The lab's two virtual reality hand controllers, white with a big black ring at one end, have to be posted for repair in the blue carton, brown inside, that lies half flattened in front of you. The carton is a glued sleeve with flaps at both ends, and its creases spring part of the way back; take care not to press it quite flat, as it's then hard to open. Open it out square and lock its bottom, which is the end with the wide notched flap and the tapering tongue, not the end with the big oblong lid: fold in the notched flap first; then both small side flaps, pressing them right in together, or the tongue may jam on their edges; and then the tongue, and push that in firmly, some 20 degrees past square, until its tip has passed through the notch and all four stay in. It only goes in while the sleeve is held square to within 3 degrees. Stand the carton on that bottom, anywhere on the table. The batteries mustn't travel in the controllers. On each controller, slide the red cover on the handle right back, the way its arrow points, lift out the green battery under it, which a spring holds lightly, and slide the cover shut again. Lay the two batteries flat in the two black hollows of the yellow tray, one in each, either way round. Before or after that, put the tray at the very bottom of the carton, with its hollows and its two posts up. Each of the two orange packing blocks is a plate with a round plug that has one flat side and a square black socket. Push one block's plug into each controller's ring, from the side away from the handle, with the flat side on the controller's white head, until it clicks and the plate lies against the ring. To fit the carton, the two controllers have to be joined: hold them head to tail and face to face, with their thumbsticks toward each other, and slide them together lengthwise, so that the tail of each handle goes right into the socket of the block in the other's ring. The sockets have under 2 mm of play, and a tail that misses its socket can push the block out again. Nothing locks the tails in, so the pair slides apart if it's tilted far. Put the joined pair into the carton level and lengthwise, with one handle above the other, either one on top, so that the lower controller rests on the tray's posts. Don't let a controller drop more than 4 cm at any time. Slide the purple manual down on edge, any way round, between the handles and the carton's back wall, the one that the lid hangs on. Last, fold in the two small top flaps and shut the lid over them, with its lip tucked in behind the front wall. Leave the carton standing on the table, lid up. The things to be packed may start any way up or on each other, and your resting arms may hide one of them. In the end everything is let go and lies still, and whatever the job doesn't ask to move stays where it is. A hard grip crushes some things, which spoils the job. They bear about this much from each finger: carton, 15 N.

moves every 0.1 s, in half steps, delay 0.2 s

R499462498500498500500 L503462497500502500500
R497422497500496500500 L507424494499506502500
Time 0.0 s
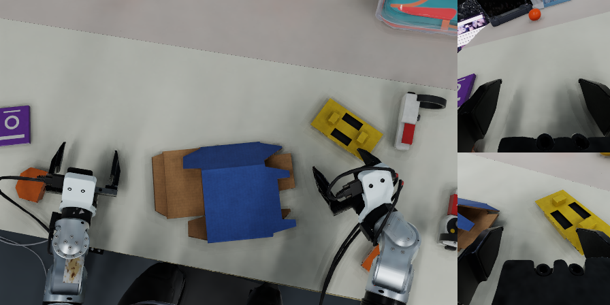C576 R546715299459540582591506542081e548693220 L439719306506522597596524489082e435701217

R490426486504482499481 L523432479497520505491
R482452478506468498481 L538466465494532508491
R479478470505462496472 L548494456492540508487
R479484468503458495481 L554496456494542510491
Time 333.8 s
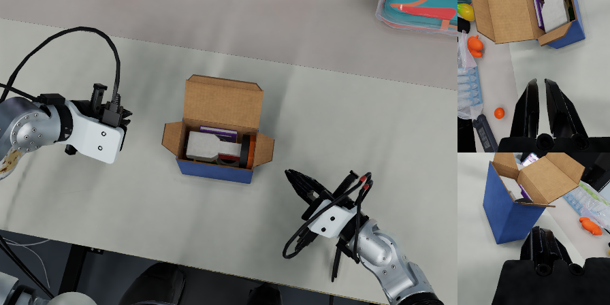C576 R523697290432522569558458570000e564666221 L462684308561574530473554420007e414641256

R511504518460512519500 L496506501477476461493
R512504520460510519500 L496508501477474461500
R512504520460510519500 L499508502477474461500
R508502512473508514500 L501508502477474461500
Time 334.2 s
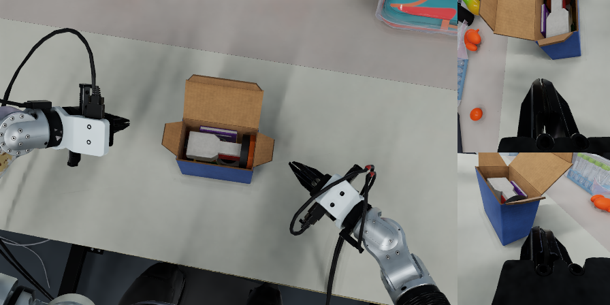C576 R525697293433531568566483573000e565664223 L461688307571565528494545411000e413642255

R504500507488504508500 L501510504477474461500
R501498504 L505512503475474461500
R501494504 L505514503477472461500
R501494504 L507514504477472463500
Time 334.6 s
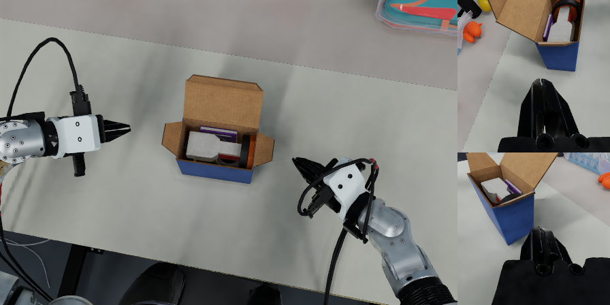C576 R526698294434537565570499571000e564662225 L461691306579554529515529406000e413644256

R501494504 L509514504480476466500
R501494504 L509508504484482473500
R501494504 L505506505490484478500
R499496502 L505506505491486482500e497516503
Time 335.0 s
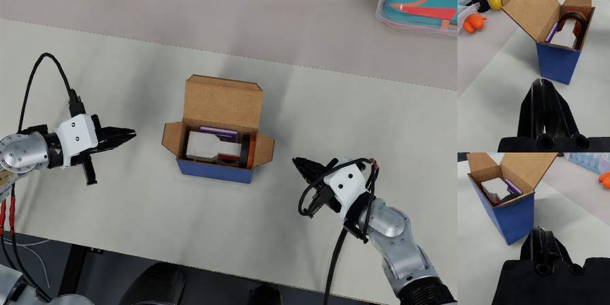C576 R526698294434536565570500571000e564662225 L463696305584543534532511406000e414647258

L507508502491486484500e497516503
L510498508495488483500
L513492511497488482500
L508498508494490487500
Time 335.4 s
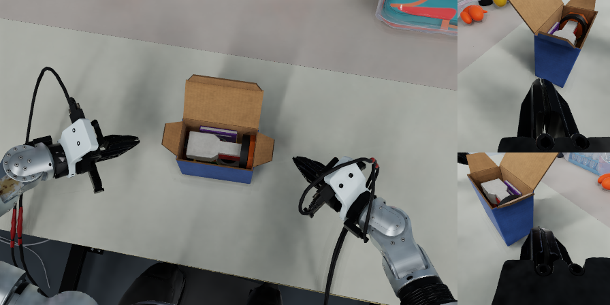C576 R526698294434536565570499571000e564662225 L464699304585538536539502408000e414649260

L502498508498492492500
L497498505498494494500
L495498505499494496500
L495498505499494496500
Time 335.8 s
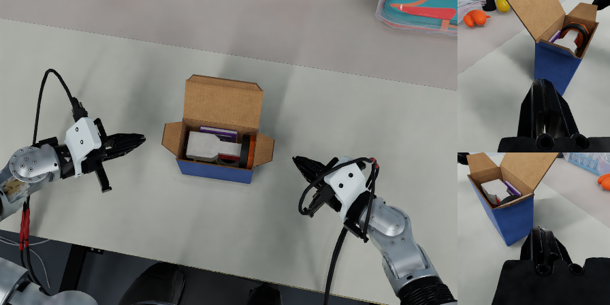C576 R526697295433536565570499571000e564662225 L466699304586535538541498409000e414650261

L495498505
L497500503
hold
hold
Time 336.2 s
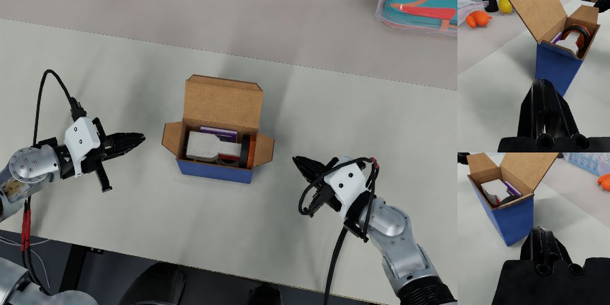C576 R526697295433536565570499571000e564662225 L465699305586534539542498409000e414650261

hold
hold
R474502509498500501500 L523500502499498504500
R448504521 L549498503496494507500
R434506518493500498500 L562494498495498512500
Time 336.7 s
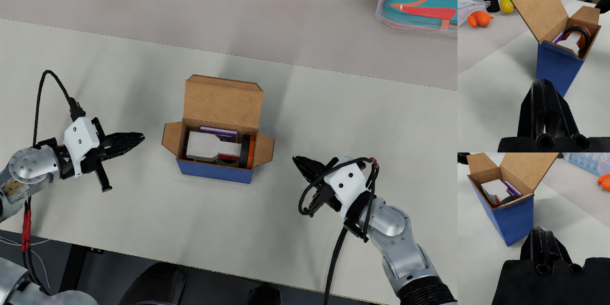C576 R525697295433536566570499572000e564662226 L465699305585534540544497410000e414650261

R441508510490500492500 L560492492494502516500
R455492502479500483500 L547480491490504525500
R465476499470502475500 L539468489484504533500
R468484496464502468500 L533478491480502539500
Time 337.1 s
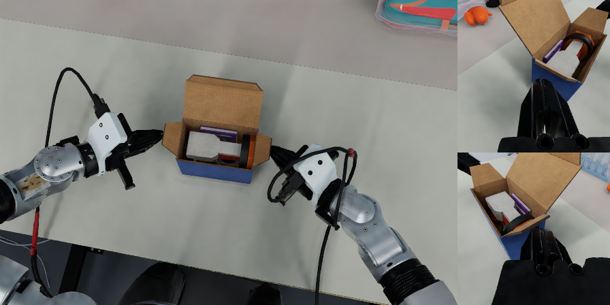C576 R515695299434538564569499572000e562662231 L474697306581541541547497412000e416648262

R465504495460502467500 L534494489478500539500
R472528495460504467500 L529514492478500539500
R482542497460506467500 L523522494480500539500
R501538498473506478500 L509516502488498526500
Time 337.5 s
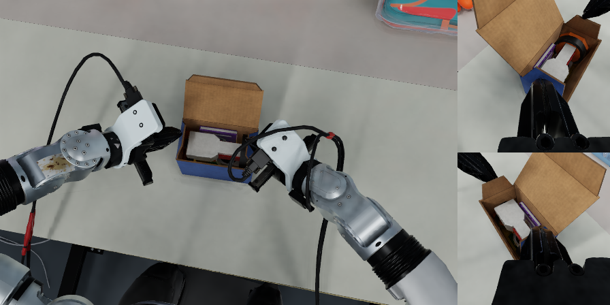C576 R506690300442559556568498573000e559654240 L481694304570562535545498411000e419643264

R513528496484506488500 L500504506497496511500
R530494496498506501500 L486470510506498492500
R538468496507506509500 L477440513513500480500
R528442505510500512500 L466444520519506472500
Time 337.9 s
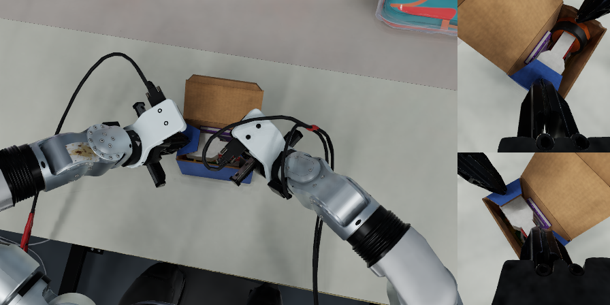C576 R504691300447569549568500573000e555650245 L482696303562573529547496412000e422641266

R498424517513492517500 L468464526523512469500
R493440519511492511500 L478482525520512476500
R494444533511494511500 L472490535520510476500
R491442542511494509500 L468494542521512471500
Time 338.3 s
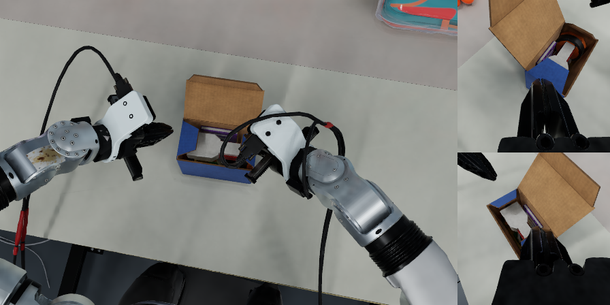C576 R506682301441562552567501574000e556648243 L476690306574558534545494411000e417643261

R495450541508496508500 L469496538519508478500
R493474552505498505500 L488498553517510485500
R487488566505498503500 L504506565513510488500
R488494568 L505510569509506489500e532546547
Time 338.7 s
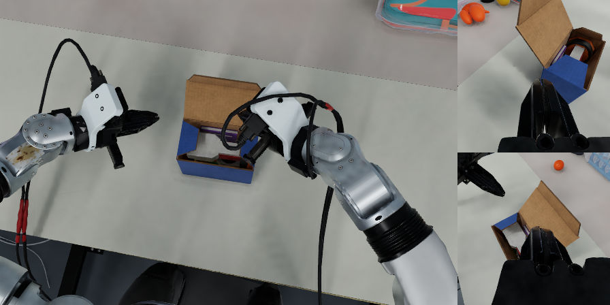C576 R504674307435557551563502577000e553647247 L471692312583545533539495408000e417647264

R497498571504502501500 L504500576511502489500e534550540
R494498576504500501500 L516494581513504488500
R496496569 L516490574512504490500
R510508551503506497500 L527488553511498493500
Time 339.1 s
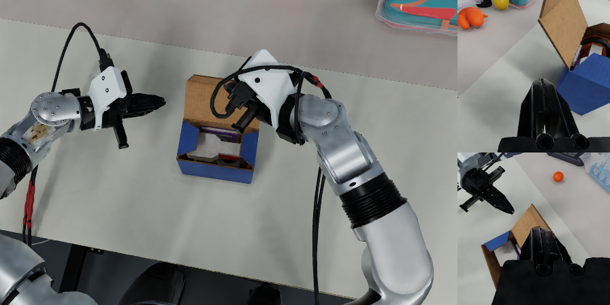C576 R497674319431554549560503580000e544648254 L475698322588540527532494405000e424655271

R515520533501506496500 L549488528507496496500
R510522522 L558490513506498498500
R510518514 L538488508
R512510507 L514490505
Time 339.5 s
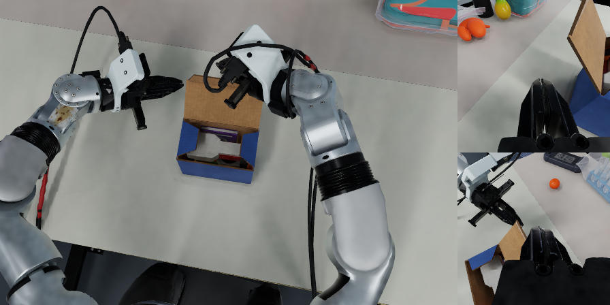C576 R496675325431553550560502580000e536649259 L482698327589536528532495405000e430660276

R510516497 L503490503
R506526490 L503490503
R502528485 L502488506
R500526484 L502488506
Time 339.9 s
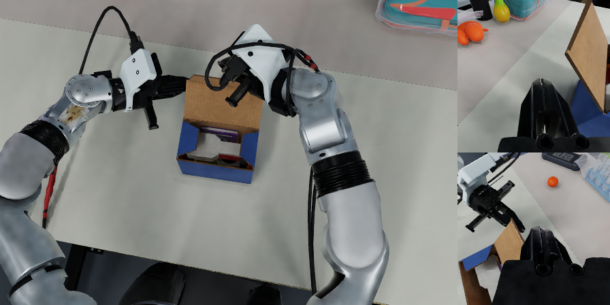C576 R498678325433554551561502579000e536651259 L485698327589536529532495406000e431660277

R498524484 L500490506
R497532480 L499494504
R498524486 L499496504
R500514492 L501496502
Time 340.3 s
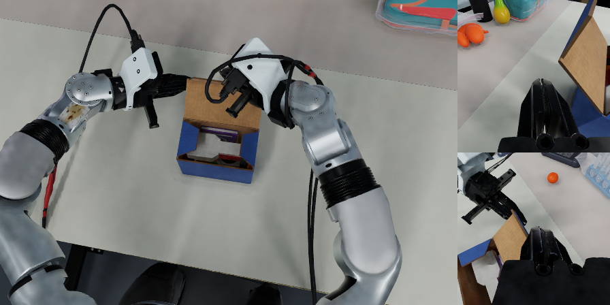C576 R498681324433553552561499579000e540652258 L485698328589536529532497405000e432659277

R504478501498500501500
R506448507501502504500
R508444508
R511462478499508502500
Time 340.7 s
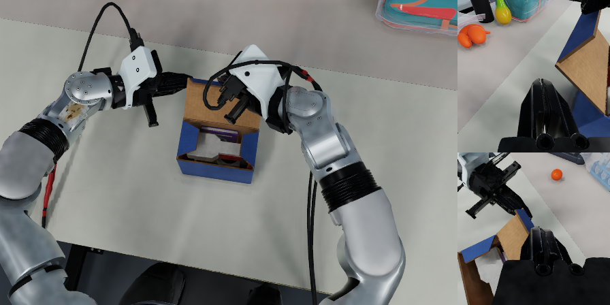C576 R497681322433554551560500580000e541652257 L485697328589536529532497405000e432659277

R514480444496510499500
R507484419495508497500e565472449
R491494436495502497500e538478465
R491500436495504495500 L504478484
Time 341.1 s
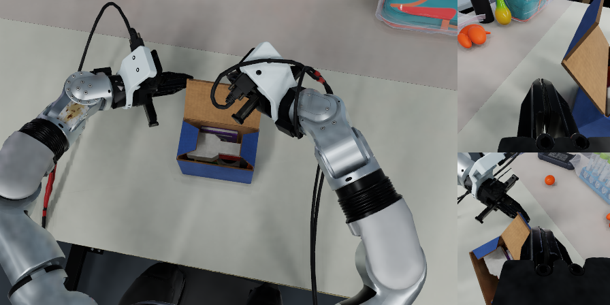C576 R500673316436553556565500576000e547648252 L485697328589536529532497405000e431658277

R497498430495506495500 L508458469
R505490420494508493500 L514450455
R493496436497498488514 L512466439493504504500
R489502453500492479506 L506470426492504508500
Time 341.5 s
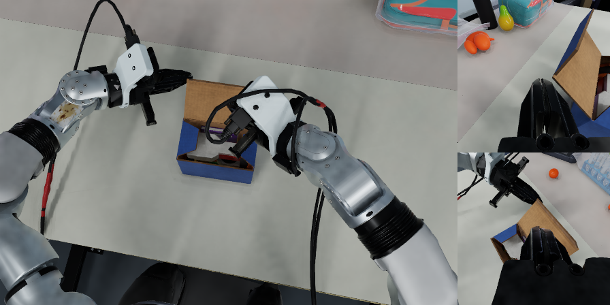C576 R500672306439556557568499574000e553644246 L484691327588535531534499406000e428655275

R491502474503492481500 L504480432492504508500
R497504480504490476500 L503504422489504520500
R495508483505488472505 L501518415485504529500
R497508488506490476505 L499522428487504527500
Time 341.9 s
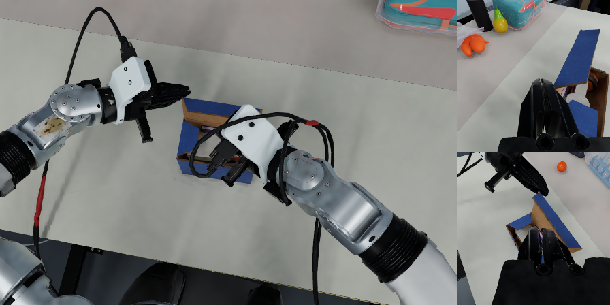C576 R498671298442561554563491577003e554641243 L484683317587539531534499406000e422647269

R497514490505488472505 L498540434483504530500e488496485
R496514493507484467500 L498554438483502536500
R493514491510480460506 L502528468490518524500
R496514493509480458505 L504506499496532507500
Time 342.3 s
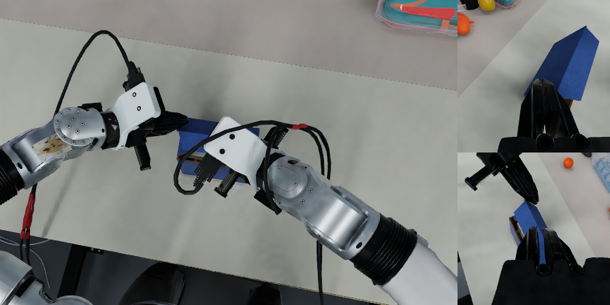C576 R495671294448569551551478583007e551638245 L483687306577557528535498406000e419643265

R496514493509480458505 L502492531500538494500
R496514493509482458500 L502486543504536491500
R498514494510482460505 L503500557504524491500
R498514494510484460500 L503510572502512491500
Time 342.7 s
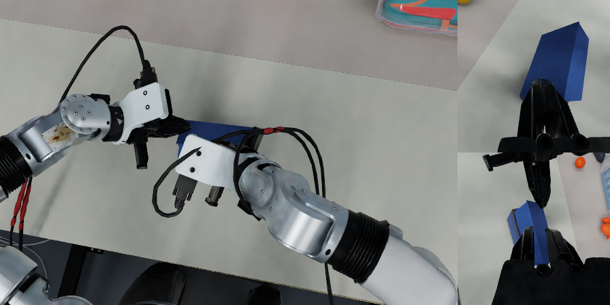C576 R492673292456576548534464587013e547634247 L485687306580559512517496401000e422645268

R504512501507490471500 L501512556500504494500
R502510499507490471500 L505520540502512499500
R500508500507486467500 L511534526502524506500
R497508497511484464506 L515548517501526510500
